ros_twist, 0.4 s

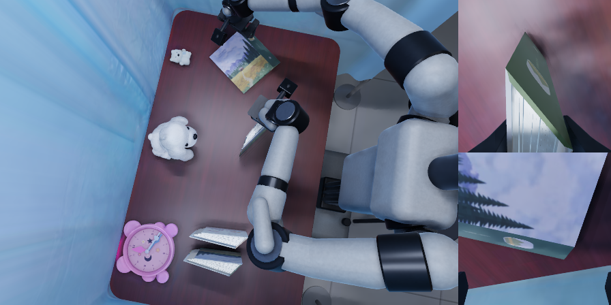R 418 -473 69, -26 -9 -96, 85 -50 -18, 90. L 283 -144 162, -6 -13 -99, -90 43 0, 31. Camera 349 113 1085, 3 -14 -99, -98 -18 -1

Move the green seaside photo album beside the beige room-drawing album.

right_twist: {linear: {x: -0.001, y: -0.002, z: -0.001}, angular: {x: 0.00, y: 0.00, z: 0.00}}
right_gripper: {position: 0.090}
left_twist: {linear: {x: 0.001, y: -0.003, z: 0.013}, angular: {x: -0.01, y: 0.01, z: -0.01}}
left_gripper: {position: 0.000}
